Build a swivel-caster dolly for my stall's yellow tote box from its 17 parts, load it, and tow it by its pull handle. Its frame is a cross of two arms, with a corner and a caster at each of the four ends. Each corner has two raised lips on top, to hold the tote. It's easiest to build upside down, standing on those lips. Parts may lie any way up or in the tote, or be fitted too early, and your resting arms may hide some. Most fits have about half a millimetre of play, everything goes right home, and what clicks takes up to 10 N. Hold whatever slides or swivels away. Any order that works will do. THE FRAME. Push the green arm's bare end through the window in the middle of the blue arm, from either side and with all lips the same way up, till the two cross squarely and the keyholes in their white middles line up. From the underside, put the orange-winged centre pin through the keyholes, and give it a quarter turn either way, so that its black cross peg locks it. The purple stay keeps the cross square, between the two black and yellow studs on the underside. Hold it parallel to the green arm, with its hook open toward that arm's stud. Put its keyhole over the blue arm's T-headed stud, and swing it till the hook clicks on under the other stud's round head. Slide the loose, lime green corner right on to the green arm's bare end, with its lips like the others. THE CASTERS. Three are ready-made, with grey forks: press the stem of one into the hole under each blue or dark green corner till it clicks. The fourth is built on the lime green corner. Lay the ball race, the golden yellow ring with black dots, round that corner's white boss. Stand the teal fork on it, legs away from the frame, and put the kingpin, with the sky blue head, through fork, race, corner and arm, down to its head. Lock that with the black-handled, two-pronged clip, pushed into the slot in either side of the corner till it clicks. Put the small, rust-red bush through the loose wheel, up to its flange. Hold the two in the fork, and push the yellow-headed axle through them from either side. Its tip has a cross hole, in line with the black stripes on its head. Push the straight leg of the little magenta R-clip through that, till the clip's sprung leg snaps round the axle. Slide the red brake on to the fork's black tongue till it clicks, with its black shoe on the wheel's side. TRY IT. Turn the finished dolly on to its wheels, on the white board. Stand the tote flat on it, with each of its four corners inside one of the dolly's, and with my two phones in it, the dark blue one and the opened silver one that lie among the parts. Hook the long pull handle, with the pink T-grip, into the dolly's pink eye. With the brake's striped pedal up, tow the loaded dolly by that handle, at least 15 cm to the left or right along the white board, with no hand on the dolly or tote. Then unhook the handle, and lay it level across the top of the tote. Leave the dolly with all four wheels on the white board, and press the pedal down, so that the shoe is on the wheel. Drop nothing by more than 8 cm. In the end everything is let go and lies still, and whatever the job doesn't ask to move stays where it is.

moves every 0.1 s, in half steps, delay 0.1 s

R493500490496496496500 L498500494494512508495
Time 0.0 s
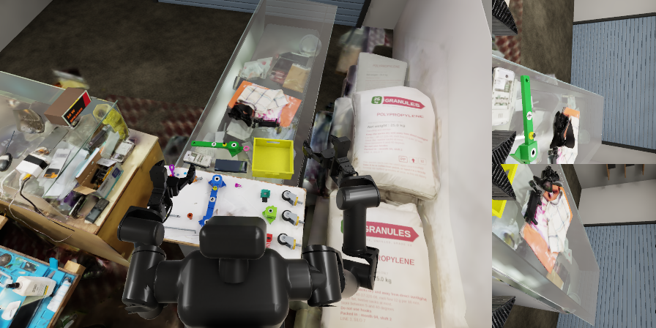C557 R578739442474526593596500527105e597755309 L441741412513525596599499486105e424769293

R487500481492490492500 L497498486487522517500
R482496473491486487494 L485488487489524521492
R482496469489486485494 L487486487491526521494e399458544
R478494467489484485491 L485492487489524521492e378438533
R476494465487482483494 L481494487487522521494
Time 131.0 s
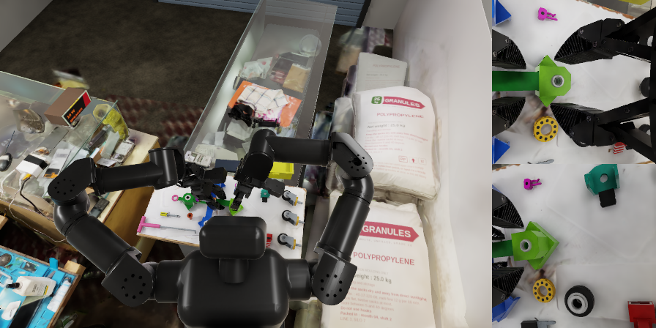C557 R496756375476597500471493405047e577669358 L483763375550586493486500401034e385682339

R519492521488536497500 L480462507502502500500
R521492519488538497500 L480456507
R519492517490538495500 L492452500510510505500
R521494519490536495500 L503450490513518509500
R521492519488536495500 L511462485515522511508
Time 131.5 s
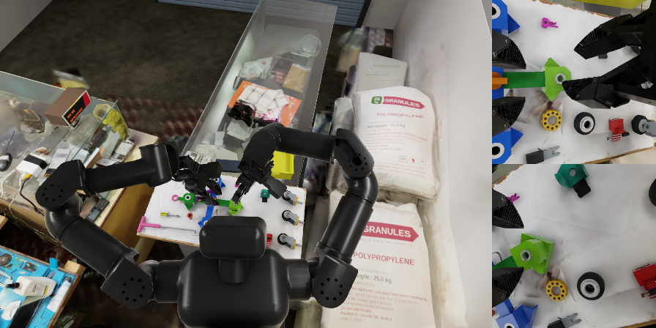C557 R500754378477597496441483421047e578664356 L480753374547588493478504402034e383678336

R521492519488536495500 L513476485517524513508
R519494519490536495500 L513486481515528513511e517486515
R521494517490536495500 L513488481515528513507e519490515
R521494517490536493500 L515496479513528513509
R521492517490538493500 L515498477513530515506
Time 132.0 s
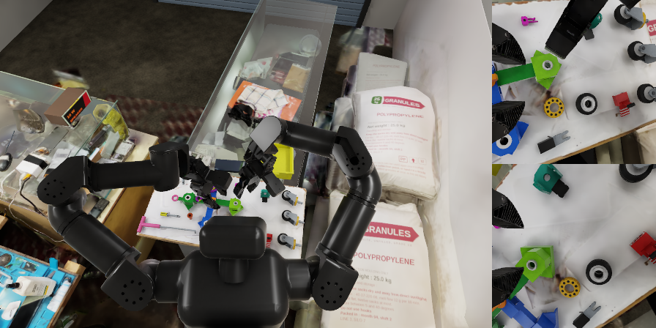C557 R504752381479597492418478447047e578659353 L483749370535594495454513412047e388672338

R521492517490536493500 L515502479513530515500
R523494517490536493500 L515504479511530515500
R521494517490536493500 L513508479509530515505
R523494515488536493500 L513510479509530515505
R521492515490536493500e508494492 L511514479507530514500
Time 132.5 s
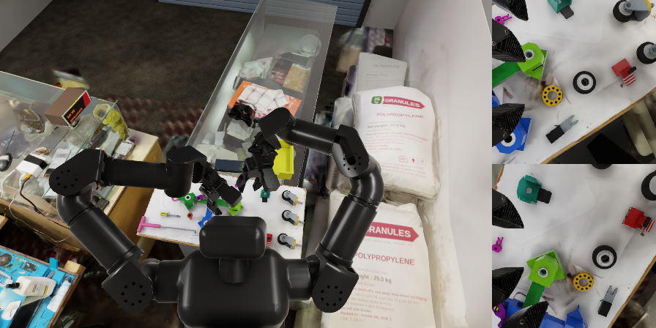C557 R507750384480597488406478476047e577656351 L487749365523597497432514428053e396667343

R521494517490536491500e510496493 L513516481507530512500
R519492513488536493500 L511518483507526512500
R521494513490536491500 L509520481505524512500
R521492513490536491500 L509522483503524512500e533504522
R519492509490536491500 L509522485503522512500e533506522
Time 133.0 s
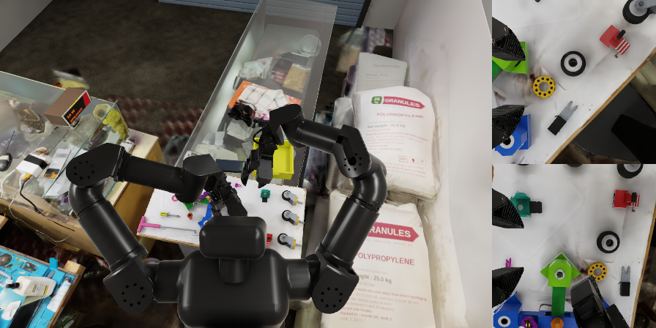C557 R512747388482597485402483510047e579653349 L490754360511599499415508447055e404663347

R521494511490536491500 L513524485504520508500
R519494511490534491500e506496494 L511524489502518508500
R514498507494520494500 L502518492500510506500
R508496502494516496500 L502516498502504502500
R508494502494518496500 L502516500502504502500
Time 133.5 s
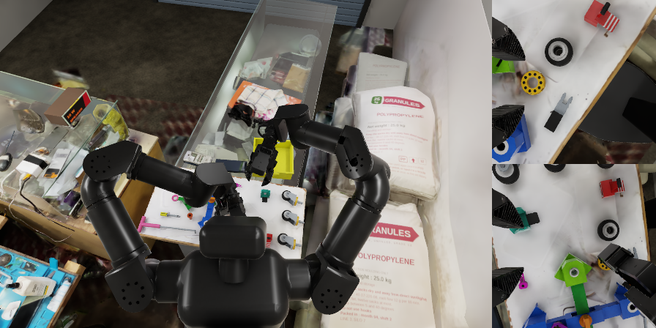C557 R515745390483597482408491538047e579651347 L492759357504600500408503461055e412664352

R512496507496518496500 L500518496500506504500
R510498505494516496500 L502516498
R512498505494518494500 L500512500
R513496509494524494500 L500510502500502502500
R514494507494524494500 L500510502
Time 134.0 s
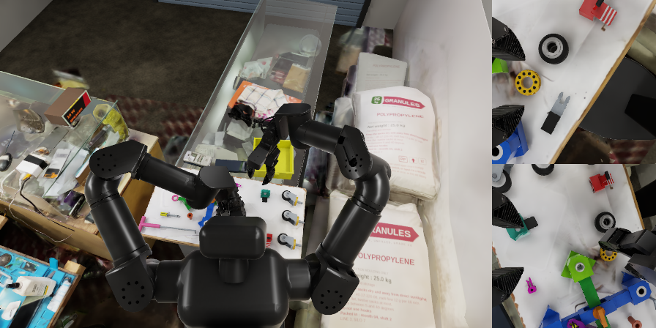C557 R517744392484597480415496552047e579650346 L492762356502600500407502464055e414665353

R510498503496512496500 L502506502
R504500500
hold
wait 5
L500516500
L500528500
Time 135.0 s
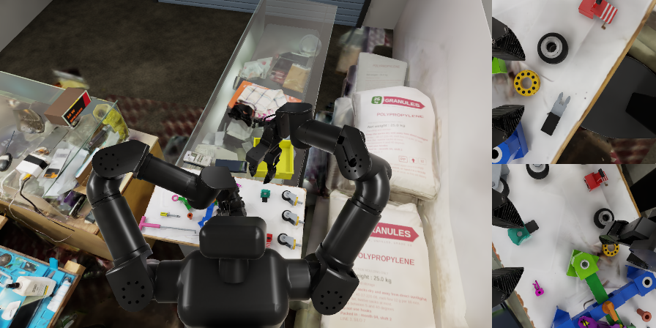C557 R519744392484597479419500559047e578649346 L493764356502600500407501464055e415666354

L496530498
L498522498
L498518498
L498516500
L498516500
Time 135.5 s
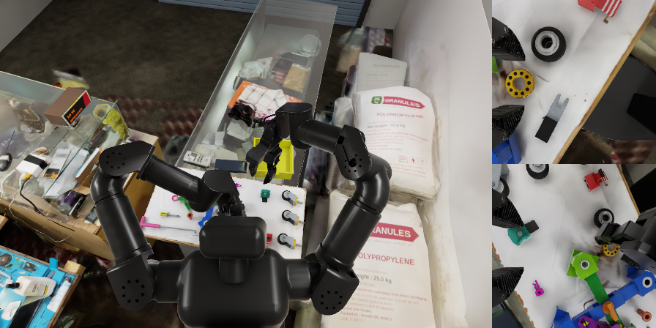C557 R519744392484597479419500559047e578649346 L492769356501600500407501464055e416668355

L500514500
L500510500
L500508500
L500508500
L498504500500500500460
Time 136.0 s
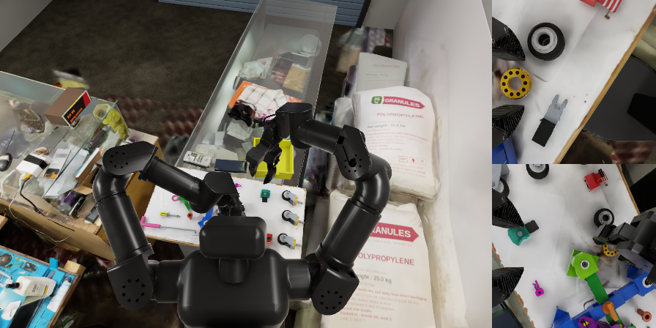C557 R519744392484597479419500559047e578649346 L492772356501600500407501464055e417669356

L498500500500500500460
L500500500500500500460
L500500500500500500461
L500500500500500500461
L500500500500500500461
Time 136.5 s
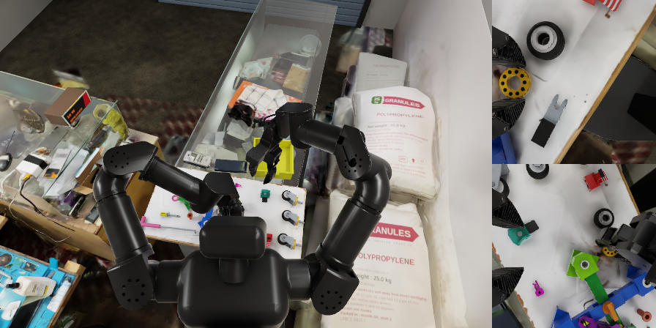C557 R519744392484597479419500559047e579649346 L492773356501600500407501464040e417669356

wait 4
R500500498494510506500 L500474502
R500500498487518513500 L500448504
R504502500487518515500 L507432518502494498490
R502502502487516515500 L510432529502488498490
R500500500489512511500 L510440529502488498490
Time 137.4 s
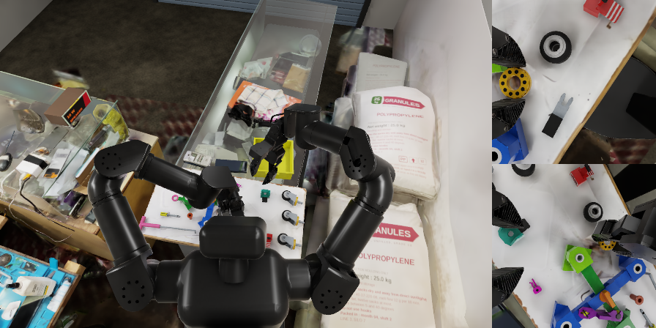C557 R518744392472592473427498568047e582652346 L492761359501600499408500460040e415665354

R502500500489512511500 L510450541500484498490
R500498500487512511500 L511458547500480500490
R502502500489512509500 L511464545500482500490
R500502500491510510500 L510490533500486500490e508512508
R500500500494508508500 L508510527500488498490e507520512
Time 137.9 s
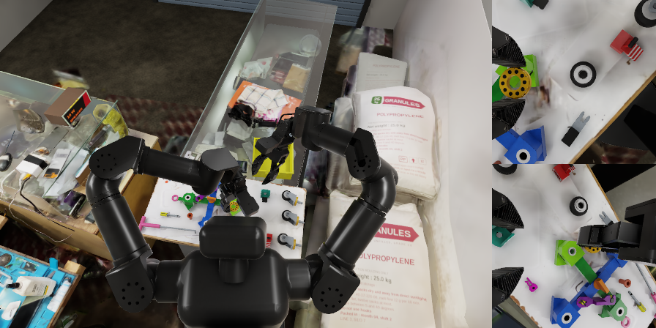C557 R518744392461586468435499576047e586656347 L494753369501600500415501447040e416663353

R500500500494504506500 L507518516500492500490
R500498500496504504500 L503514516500494500490
R500500502498504504500 L503514512500494500490
R500498500498504504500 L501512512
L501510510498496500490
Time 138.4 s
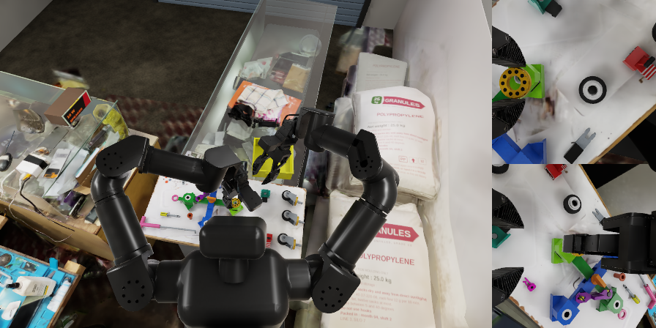C557 R518744392457583466438500578047e588658347 L495756373501600500418501442040e417666355

R500500500496502502500 L503510510498494500490
R498500500496504504500e510514503 L504510508
Re510512501 L502508504
L500504502
hold
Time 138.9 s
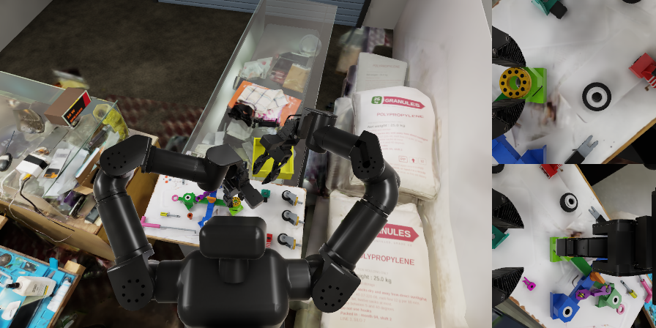C557 R518744392454582465440500580047e590660347 L496758375501600500420501440040e418667356

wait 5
L500504500500498500490
L500508500
L500510498
L500510498502500500490
L500506500
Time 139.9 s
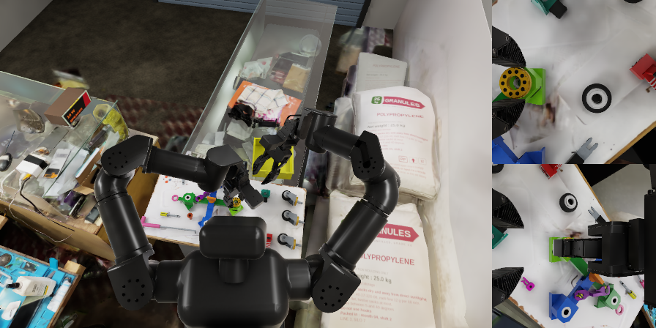C557 R518744392454582465439500579047e590660347 L496760375502600500420501440040e419668356

L500502498
L500502498
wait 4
L498502498
L498504498
L500506500
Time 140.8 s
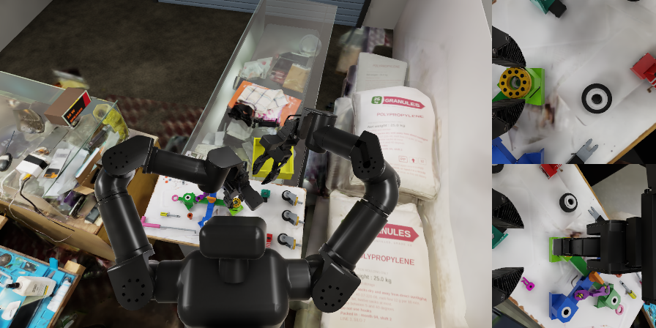C557 R518744392454582465439500579047e590660347 L496760375501600501420501440040e419668356

L500508500
L500508500
L500504502
L500502500
hold
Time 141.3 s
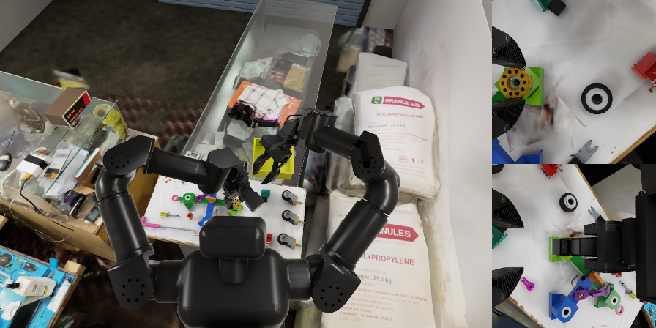C557 R518744392454582465439500579047e590660347 L496762375501600501420501440040e419669357

hold
L500500500500500500514
L500500500500500500509
L500500500500500500507
hold
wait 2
